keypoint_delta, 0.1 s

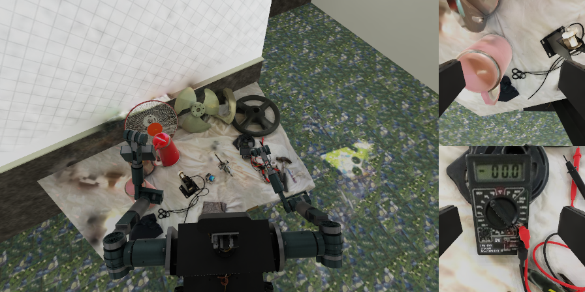R 199 1417 762, 0 84 54, 100 -1 0, 80. L -405 1116 522, -3 100 -1, 100 3 6, 79. Camera 1506, -1 87 49, 100 1 0

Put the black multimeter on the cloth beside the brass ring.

R495503500500498501500498502 L500500500504500500495500500
